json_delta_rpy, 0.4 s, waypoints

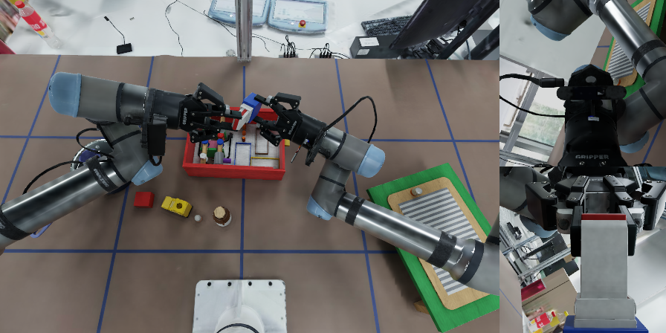R 532 -41 297, 43 90 9, 40 -28 87, 50. L 466 8 343, 2 -95 -31, -40 28 -88, 28. Camera 188 -20 788, 36 -1 -93, 0 -100 1

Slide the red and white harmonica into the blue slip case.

{"right": {"position": {"x": -0.2, "y": 0.1, "z": -0.1}, "rotation": {"roll": 0.0, "pitch": 0.0, "yaw": 0.1}, "grip": 0.12}, "left": {"position": {"x": 7.4, "y": -3.0, "z": -4.4}, "rotation": {"roll": 0.0, "pitch": 0.0, "yaw": 0.1}, "grip": 0.00}}
